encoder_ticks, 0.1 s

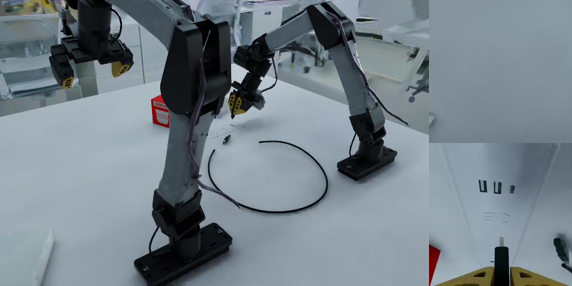R joints 8 122 89 -47 -33 96, 416 -154 64, 6 56 -82, -99 -6 -12, 7. L joints 14 77 99 -84 7 11, 273 354 326, 48 -1 -88, 2 -100 2, 94. Camera -492 598 589, 71 -52 -48, -59 -81 0
2142,3432,3060,1509,1673,3138,7,2204,2921,3172,1089,2133,2168,94

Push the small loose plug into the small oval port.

2133,3453,3071,1499,1663,3162,0,2204,2921,3172,1089,2133,2168,94
